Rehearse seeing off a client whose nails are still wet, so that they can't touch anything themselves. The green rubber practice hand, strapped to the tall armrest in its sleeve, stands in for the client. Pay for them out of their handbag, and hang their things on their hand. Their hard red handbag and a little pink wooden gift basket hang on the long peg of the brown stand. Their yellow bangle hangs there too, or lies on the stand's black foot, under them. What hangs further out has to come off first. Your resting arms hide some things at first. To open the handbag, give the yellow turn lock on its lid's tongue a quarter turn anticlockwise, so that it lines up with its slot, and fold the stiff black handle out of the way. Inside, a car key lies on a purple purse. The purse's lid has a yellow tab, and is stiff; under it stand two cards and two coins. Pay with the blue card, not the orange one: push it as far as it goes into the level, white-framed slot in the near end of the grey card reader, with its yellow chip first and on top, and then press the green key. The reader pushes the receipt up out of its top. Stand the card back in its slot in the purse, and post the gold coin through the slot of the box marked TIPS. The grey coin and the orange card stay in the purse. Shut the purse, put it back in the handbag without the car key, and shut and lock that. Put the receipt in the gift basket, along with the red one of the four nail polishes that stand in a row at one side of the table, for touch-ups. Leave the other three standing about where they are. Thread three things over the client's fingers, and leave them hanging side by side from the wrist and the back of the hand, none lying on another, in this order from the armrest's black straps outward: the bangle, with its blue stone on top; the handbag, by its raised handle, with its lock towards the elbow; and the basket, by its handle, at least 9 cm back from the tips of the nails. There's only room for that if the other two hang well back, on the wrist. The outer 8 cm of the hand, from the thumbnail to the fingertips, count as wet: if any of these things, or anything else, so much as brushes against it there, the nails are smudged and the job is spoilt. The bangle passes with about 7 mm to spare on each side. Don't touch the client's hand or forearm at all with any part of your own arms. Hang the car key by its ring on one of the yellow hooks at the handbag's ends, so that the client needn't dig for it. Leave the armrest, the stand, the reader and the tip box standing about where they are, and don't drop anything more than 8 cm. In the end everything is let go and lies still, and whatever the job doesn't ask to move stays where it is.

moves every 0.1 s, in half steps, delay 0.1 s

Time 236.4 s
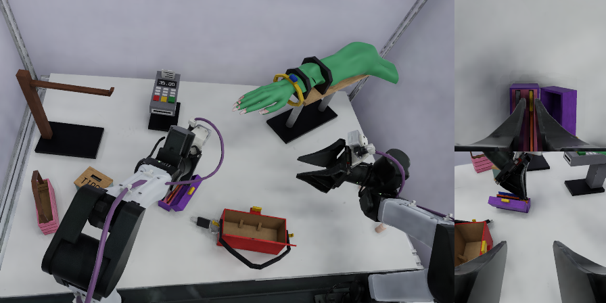C553 R580665364402499518518499598050 L514700374530568566591501458011

L498518494
L498518490
L495518488
L495518488
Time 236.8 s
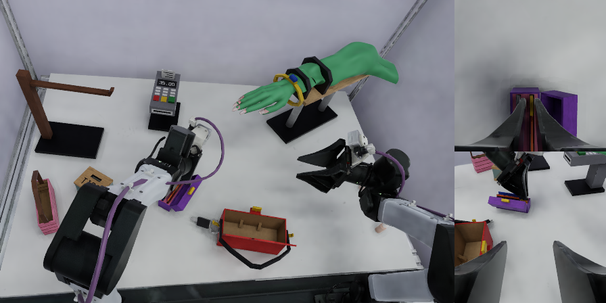C553 R580665364402499518518499598050 L515700375530568567591501458011

L495518488
L495516488
L498508494
hold
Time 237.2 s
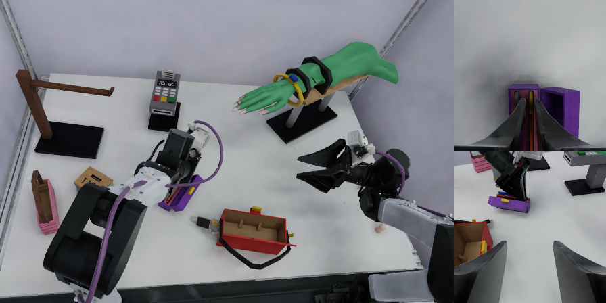C553 R580665364402499518518499598050 L514702373530569566591501458011

hold
hold
hold
hold
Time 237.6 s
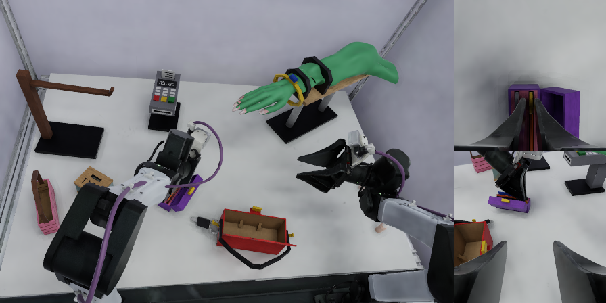C553 R580665364402499518518499598050 L514702373530568566591501458011

hold
L500500500500500500489
L500500500500500500489
L500500500500500500495
hold
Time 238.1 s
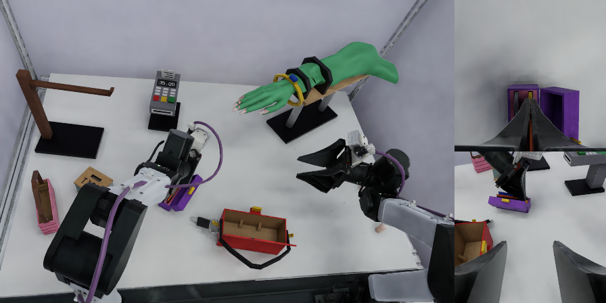C553 R580665364402499518518499598050 L514702373530568566591501458003

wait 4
L500484500
L500470498
L500454498
L500440500
L500442504
L502448508
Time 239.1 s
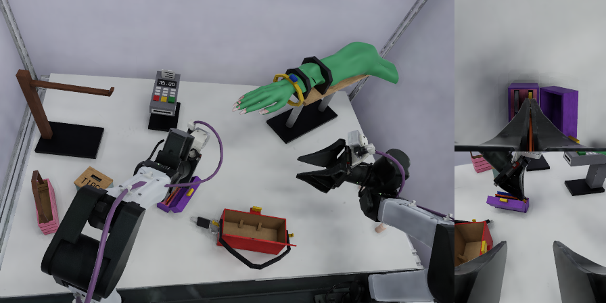C553 R580665364402499518518499598050 L514700372530570565591500458003

L502460508
L502468506
L502466510
L503464512
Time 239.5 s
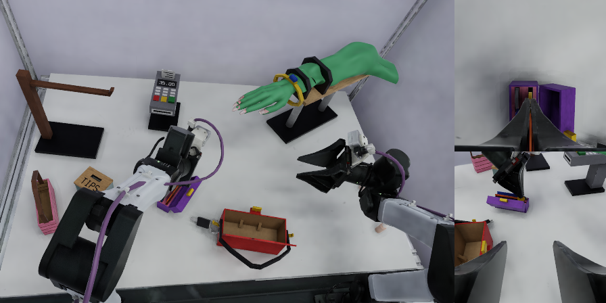C553 R580665364402499518518499598050 L514699372530570565591500458003

L503466512506500498498
L502474508
L502488504
hold
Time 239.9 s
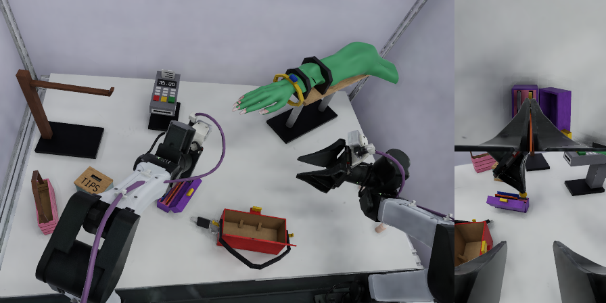C553 R580665364402499518518499598050 L514694373530568567591501458003

L498506498
L498506500
L500504500
L502504500
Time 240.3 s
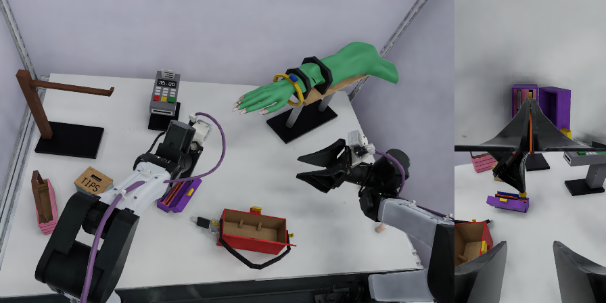C553 R580665364402499518518499598050 L514694373530568566591501458003

L500504500
hold
L500504500
L502504500
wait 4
L492482500498494500498
L486460499498490498498
L466456496498474498498
L448458493498460498498
L427468488498448498498
L415474488496442498498
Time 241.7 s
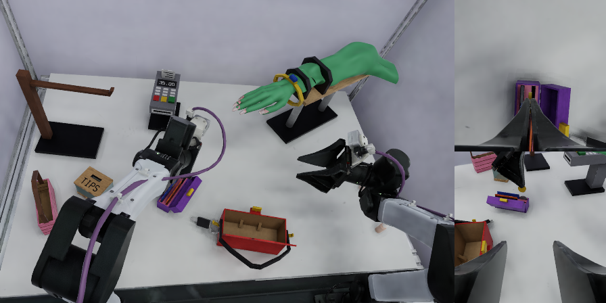C553 R580665364402499518518499598050 L512690373525569568594499466003

L411482486496438498498
L411488484494436498498
L411490482494436498498
L411492480494436498498
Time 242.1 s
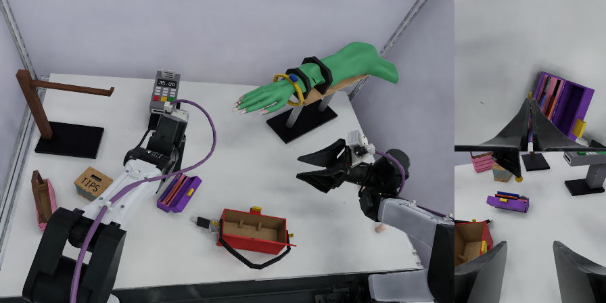C553 R580665364402499518518499598050 L500688373505571570600498495003

L409490480494436498498
L409486480496436498498
L409482480498436500498
L409480478498436500498
